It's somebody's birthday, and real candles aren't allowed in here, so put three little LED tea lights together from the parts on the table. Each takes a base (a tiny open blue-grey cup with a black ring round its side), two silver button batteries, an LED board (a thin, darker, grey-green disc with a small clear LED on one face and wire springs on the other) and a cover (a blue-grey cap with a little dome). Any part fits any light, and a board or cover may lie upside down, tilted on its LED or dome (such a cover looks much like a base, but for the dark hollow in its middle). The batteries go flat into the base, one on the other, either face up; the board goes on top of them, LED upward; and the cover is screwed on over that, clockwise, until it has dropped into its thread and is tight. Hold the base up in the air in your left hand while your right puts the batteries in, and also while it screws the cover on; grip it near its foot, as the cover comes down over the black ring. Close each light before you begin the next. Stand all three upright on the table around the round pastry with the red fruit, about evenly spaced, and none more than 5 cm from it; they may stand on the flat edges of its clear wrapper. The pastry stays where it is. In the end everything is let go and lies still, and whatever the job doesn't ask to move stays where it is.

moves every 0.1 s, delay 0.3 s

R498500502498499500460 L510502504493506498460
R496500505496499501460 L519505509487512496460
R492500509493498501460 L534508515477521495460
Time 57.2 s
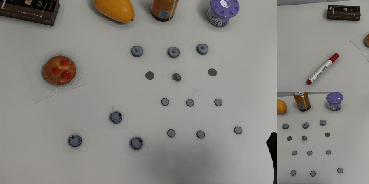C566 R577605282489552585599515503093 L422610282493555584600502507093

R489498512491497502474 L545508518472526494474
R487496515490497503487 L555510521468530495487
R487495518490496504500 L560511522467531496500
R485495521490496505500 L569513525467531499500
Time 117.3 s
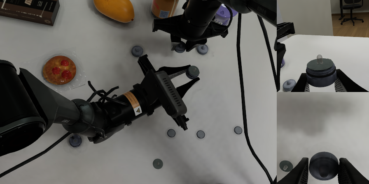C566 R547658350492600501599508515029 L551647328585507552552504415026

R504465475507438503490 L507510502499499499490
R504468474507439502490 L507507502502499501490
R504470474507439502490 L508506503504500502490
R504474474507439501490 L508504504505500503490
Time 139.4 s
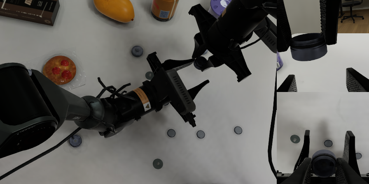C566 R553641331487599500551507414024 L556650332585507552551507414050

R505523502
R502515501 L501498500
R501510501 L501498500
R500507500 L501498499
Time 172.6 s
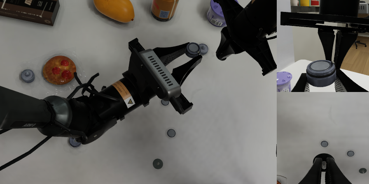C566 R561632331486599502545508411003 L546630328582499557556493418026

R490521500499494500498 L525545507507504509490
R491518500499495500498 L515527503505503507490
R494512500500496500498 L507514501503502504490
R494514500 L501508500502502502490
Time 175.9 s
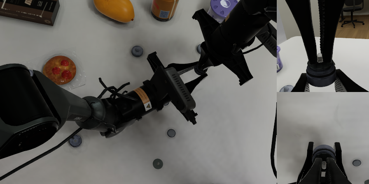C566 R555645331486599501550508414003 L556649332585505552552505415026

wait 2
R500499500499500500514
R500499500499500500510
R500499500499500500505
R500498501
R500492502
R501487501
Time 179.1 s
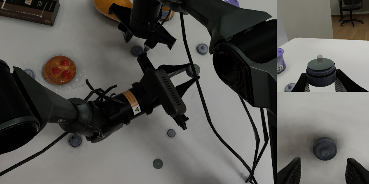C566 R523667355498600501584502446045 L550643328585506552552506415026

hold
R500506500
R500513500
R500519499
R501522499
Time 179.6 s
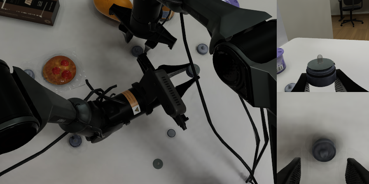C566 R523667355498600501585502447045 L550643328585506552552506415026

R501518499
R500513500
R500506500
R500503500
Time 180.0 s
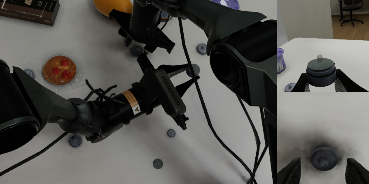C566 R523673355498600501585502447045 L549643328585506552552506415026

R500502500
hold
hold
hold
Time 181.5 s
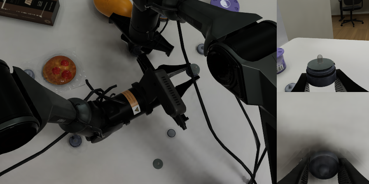C566 R523675355499600501585502447029 L549643328585506552552506415026

R503482498500493500490 L501501500
R505478498500486501490 L501503500
R510474494499473501490 L502506499
R514473489498464501490 L504509498499500501490
R520470484498456502490 L505513498
R523466482498450504490 L507516497499501502490
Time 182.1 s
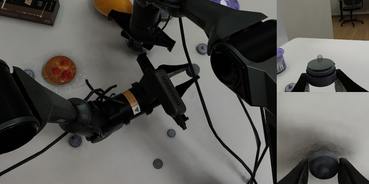C566 R523669356497600503591504459029 L549643328585505552552506415026

R525464480498447505490 L507517497
R526463479499446505490 L507517497500502502490
R525465477501446506490 L507516497
R525466476502445507490 L508514498501501501490
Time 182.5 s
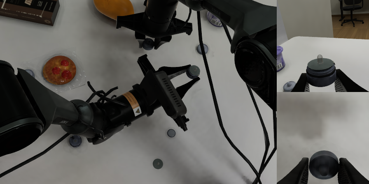C566 R531658351493600499598507519029 L550647328585507552552505415026

R524469475503444506490 L508512499
R523470474504444506490 L509510499
R521472473506442505490 L509508502
R520475472507441504490 L509507503
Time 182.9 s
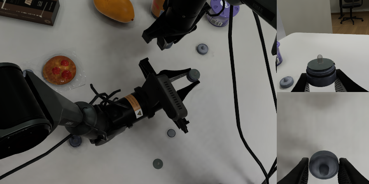C566 R540647345488599496568511572029 L552650328585507552551506414026

R519478471508440503490 L508505505
R518481471508440503490 L507506506
R515485474508446502490 L506504507498500501490
R512489477507452502490 L505503508
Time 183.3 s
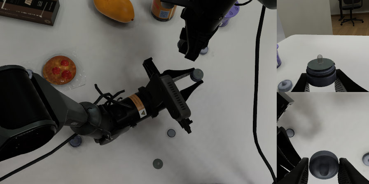C566 R546640339487599497516505599029 L554649329585505552551507415026

R508494482505464502490 L504503507498499500490
R506496487503474502490 L503503506
R505508492502486502490 L502504504
R506519496501494501490 L501507503
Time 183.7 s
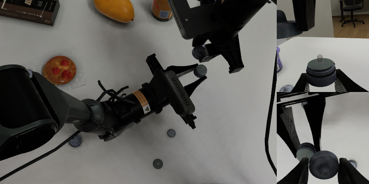C566 R551636332487599498461497592029 L555648331585504552552507415026

R504520498 L501507503
R503516501 L501507503
R501509500 L501507502
R500505499 L501507502
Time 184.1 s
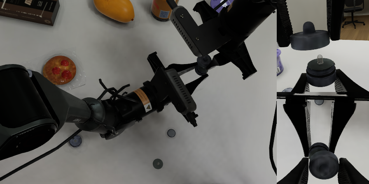C566 R554640330487599498449495586029 L556647331585504552552507415026

R499503498 L501507502
R498503497 L500505501
R498503497 L500503500
R499502497
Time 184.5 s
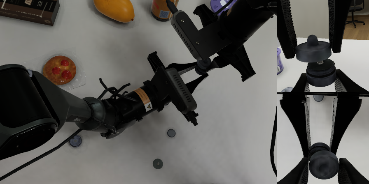C566 R554641331487599499449495586029 L556648332585505553552506415026

hold
hold
hold
hold
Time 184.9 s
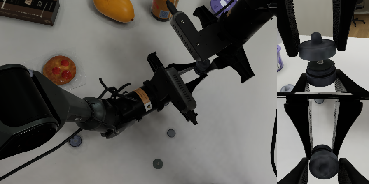C566 R554642330486599497450495586029 L556649332585506553553505415026

R502503501
R504507502
R504508502
R502507501
R501504501
hold
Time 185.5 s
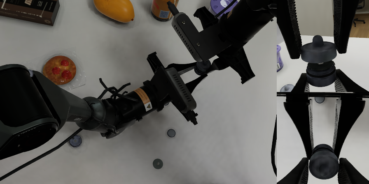C566 R555644330486599497450495586029 L556649332585506553553505415026

hold
hold
hold
R500503500
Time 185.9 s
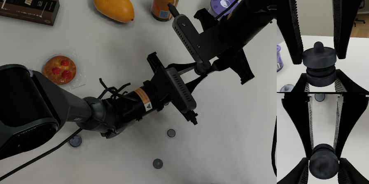C566 R555645330486599497450495586029 L556649332585506553553505415026

R499505500499499500490
R499507500
R499507500
R499506500
R499506500
R499504500 L500497500
R499503500 L501496500
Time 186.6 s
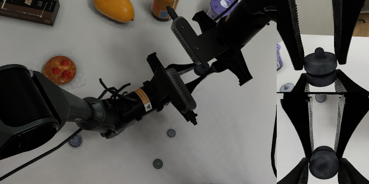C566 R555647330486599496449496586029 L556650332585507553552505415026

R499502500 L501495500
R499502500 L501496500
R499502500 L501496500
R499502500 L501496500
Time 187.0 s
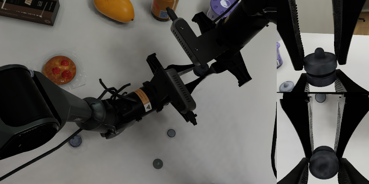C566 R555647330486599497451496587029 L555651332585507553553505415026

L501496500
L500497500
L500496500
L500496500
L501496500
L501497500
L501497500
R501500500497520500490 L501497499
R501500500494540500490 L501497500
R500500500491556500490 L501497500
R500500500491561500490 L501496499
R500500500491562500490 L501497500
R501500500491562500490 L501497499
R501499501491561500490 L501497499
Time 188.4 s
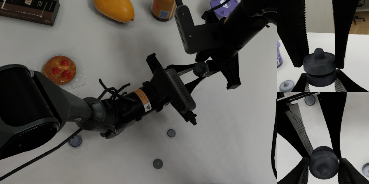C566 R554648331485599496497503600029 L555651332585507553553505415026

R501498501491561500490 L500498500
R501498501491561500490 L500498500
R500498501491562500490 L500498500
R501497501491562500490 L501498499
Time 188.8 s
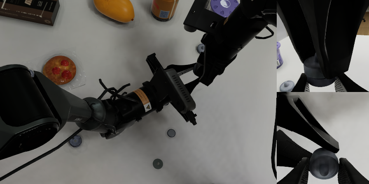C566 R554648331484599497568514572029 L555651332585507553553505415026

R501497501491561500490 L501498499
R501497501491561499490 L501498499
R501497501491561499490 L501498499
R501497501494542499490 L500498499
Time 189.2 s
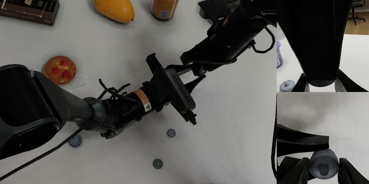C566 R554648331483598498598517511029 L555651332584507553553505415026

R502497501497522499490 L501498500
R502497501500507499490 L501498500
R502497501 L500498500
R502497501 L500498500
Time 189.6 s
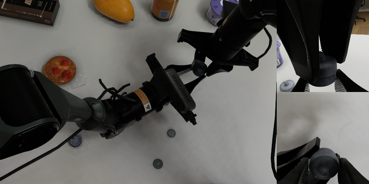C566 R555648331483599498593515467029 L555651332584507553553505415026

R502497501
R502497501
R501497501
R500498501
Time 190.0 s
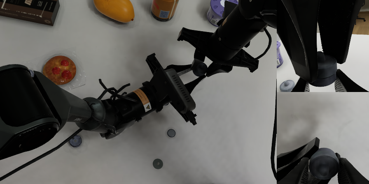C566 R555648331484599498593515466029 L555651332584507553553505415026

hold
hold
hold
R500499501497521501490
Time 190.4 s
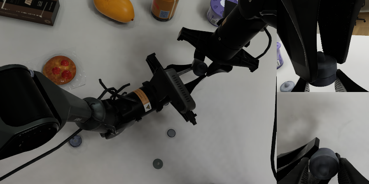C566 R555648331484599499593514466029 L555650332585507553553505415026

R500500501493542501490
R501500501491558501490
R500500502490571501490
R499500502489574502490
R499500502489576502490
R498500502492555502490
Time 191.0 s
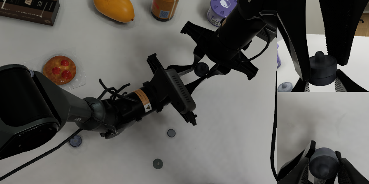C566 R555648330486599499570509429029 L556650331585506552552505415026

R498500502495534502490 L499501501
R498500502497518502490 L499502501
R498500501498511502490 L499502501
R498501501498510502490 L499502501
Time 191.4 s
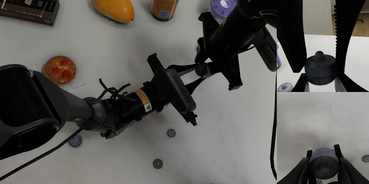C566 R556648330487599500521502402029 L556650332585506552552505415026

R498501501498510502490 L499502501
R498501501498509502490
R498501501498508502490
R499501501499506502490
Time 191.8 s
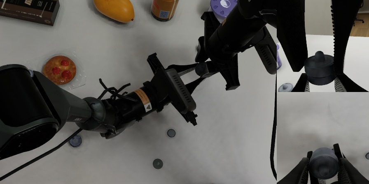C566 R556648331487599500519502402029 L556650332585506552552505415025

R499500500499504501490
hold
hold
hold
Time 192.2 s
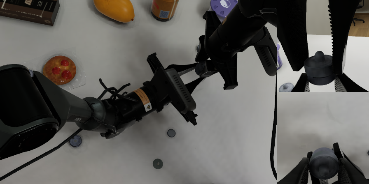C566 R556648331486599499513501401029 L556650332585506552552505415026

hold
R500498500 L500501500500500500514
R500496500 L500501500500500500514
R500495500 L500501499500501500510
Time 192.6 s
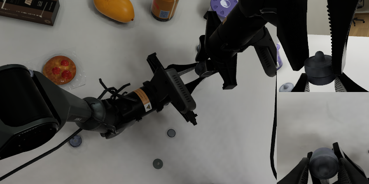C566 R556648331486599499512501401029 L556650332585506552552505415026

R501494499502491499490 L500505499
R502491498502488498490 L496506495498501501513
R503487498502488498490 L490507492498501502513
R496475506505476496490 L473507490496500505506
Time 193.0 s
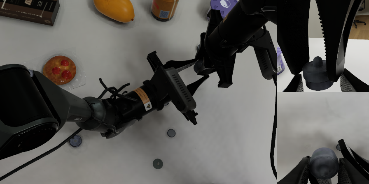C566 R555647332484599500501500400029 L556648332585503553553506415041

R488465513508465493490 L457511487494499509500
R466469523511450491490 L434510488491497512500
R448479529512441489490 L418507490489494514500
R434498528511440490490 L408502493489491512500
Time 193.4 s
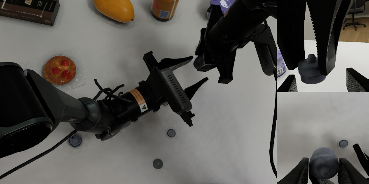C566 R553642335484599502507503400029 L550645329585505553553506415050

R430510524510443491490 L406499496489489511500
R429519519509447493490 L406494500490486507500
R428522517509449493490 L408491502491484504500
R427524515511451494490 L410488509493481501500
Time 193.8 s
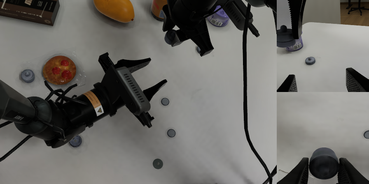C566 R528642347487599507559513420029 L519640327577519561561504421050

R427525513512452495490 L411485515494478498500
R427528510514453495490 L416479526498476497500
R428529509516453495490 L420476534501474497500
R441525508515459495490 L428476546504475500500
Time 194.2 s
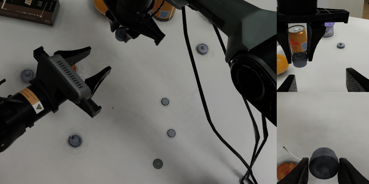C566 R505652351485599508583517447029 L493632329565520573574501433050

R454519508515464495490 L435478553505476503500
R475506507512473496490 L451485549504482505500
R489496506510480496490 L462489542502486506500
R494500507508485496490 L478502524498492505500
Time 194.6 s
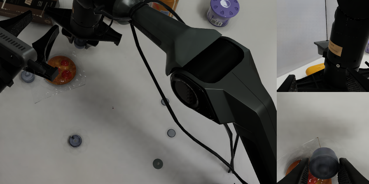C566 R484665352482598511596520479029 L470618344543508590590501457050

R494509510507487497490 L489511511495496504500
R495511508507487496490 L495516503494499503500
R497508506506487496490 L496516501494499503500
R498500506507487496490 L496516501495499502500
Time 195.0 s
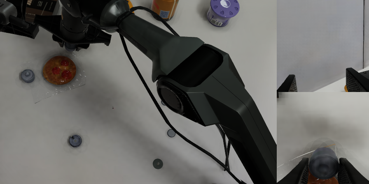C566 R481669354482597513597520485029 L461612354533503594594506467050

R499497505507487496490 L496516500495499502500
R500497504506487496490 L497514500495499502500
R500497503506487496490 L498513500496500502500
R501497502506487496490 L499510500497500502500
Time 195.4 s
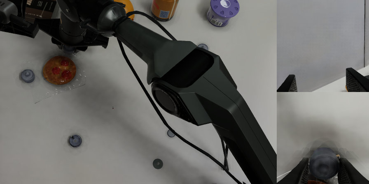C566 R480672355481597514597521485029 L461612354532504595594506468050

R500497502505487495490 L500506499
R501497501505487495490 L500503499
R502497501504488495490 L500502499
R502498499503490496490
